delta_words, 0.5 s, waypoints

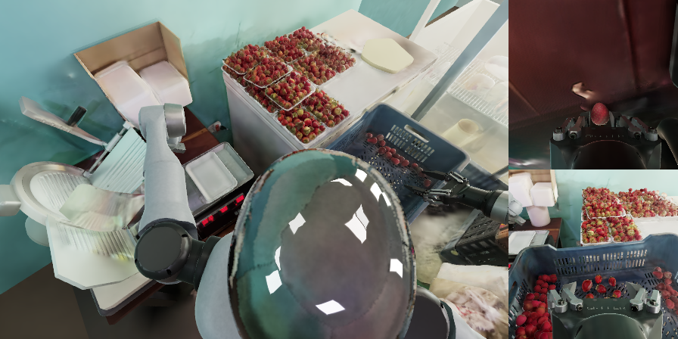R 480 637 337, -47 57 67, 82 2 57, 81. L -498 1029 554, -52 83 -21, 37 0 -93, 32. Camera 1045, 0 87 50, 100 0 0

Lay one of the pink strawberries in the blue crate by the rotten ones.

R left 100 up 14 away 47 ccw 9 tipright 1 close 10 L away 1 tipaway 0 close 9
